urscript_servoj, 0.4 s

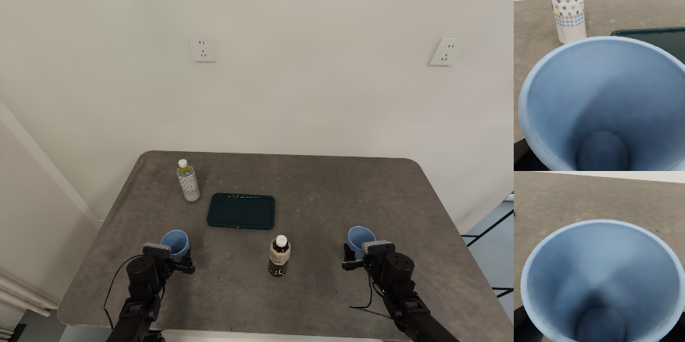R joints 2 56 15 17 -8 -3, 316 -271 110, 88 16 -44, 17 -98 -1, 73. L joints 11 48 9 12 17 8, 285 304 95, 88 -12 -46, -13 -99 1, 71. Camera -57 40 840, 68 2 -73, 4 -100 0
servoj([0.0397, 0.9710, 0.2634, 0.2929, -0.1325, -0.0486]) # right
rq_move(46) # right
servoj([0.1890, 0.8291, 0.1638, 0.2087, 0.2929, 0.1392]) # left
rq_move(51) # left

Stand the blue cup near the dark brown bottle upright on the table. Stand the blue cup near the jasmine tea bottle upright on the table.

servoj([-0.1705, 0.7837, 0.1793, 0.1610, -0.2725, -0.1241]) # right
rq_move(162) # right
servoj([0.2515, 0.7945, 0.1009, 0.2150, 0.3562, 0.1797]) # left
rq_move(170) # left
